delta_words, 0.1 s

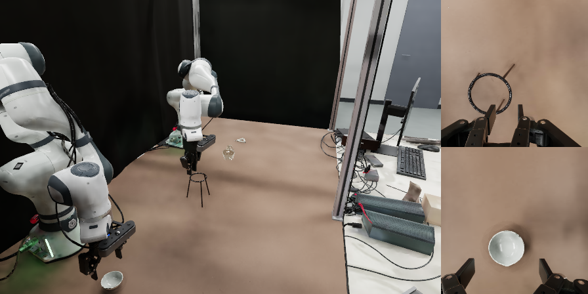R -353 688 634, 0 100 -1, -48 -1 -88, 88. L -129 589 1089, -2 100 1, -48 0 -88, 36. Camera 767, 0 40 92, 100 0 0

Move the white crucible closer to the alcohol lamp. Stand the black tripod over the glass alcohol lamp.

R left 3 down 4 away 3 ccw 1 L right 4 near 5 tipnear 1 ccw 1 tipright 2 open 1
